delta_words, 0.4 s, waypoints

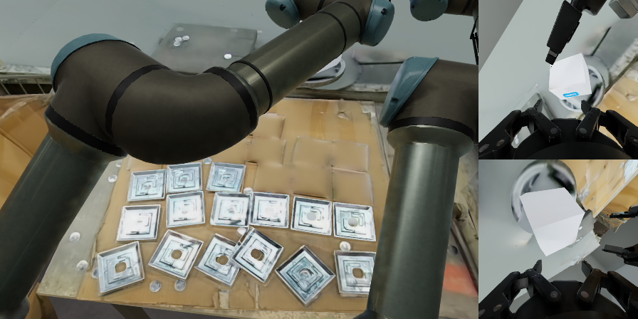R 245 475 975, -78 50 37, -62 -55 -55, 88. L 155 472 869, -1 82 57, 55 48 -68, 87. Camera 663, -2 77 64, 100 2 0

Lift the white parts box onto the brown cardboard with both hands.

R down 6 tipaway 0 L right 2 down 10 away 1 close 9
